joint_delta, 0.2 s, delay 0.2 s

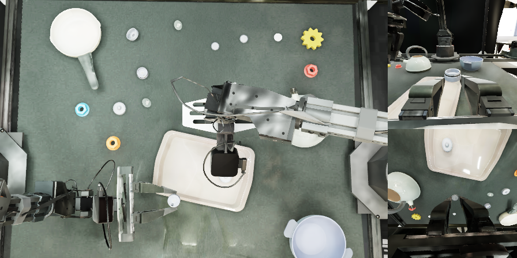R joints -14 17 0 -1 73 -104, 114 -60 109, 0 -2 -100, 0 100 -2, 18. L joints -16 28 57 -15 -88 2, -55 40 96, 1 -100 8, -100 -1 0, 24. Camera 7 17 856, 11 -3 -99, 0 -100 3

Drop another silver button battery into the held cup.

R591530398501563586482 L500500500500500500491
